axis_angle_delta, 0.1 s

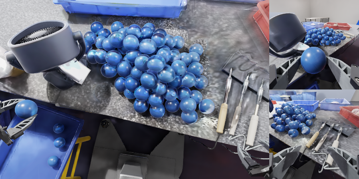R 251 -400 119, 74 34 -58, 39 -92 -4, 79. L 235 387 196, 72 -55 -43, -61 -79 -2, 64. Camera 198 8 771, 28 6 -96, 17 -99 -1

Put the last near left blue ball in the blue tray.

left position: 0.8 6.2 -1.5; rotation: 0.06 -0.09 0.99 10.6; gripper: 5.2
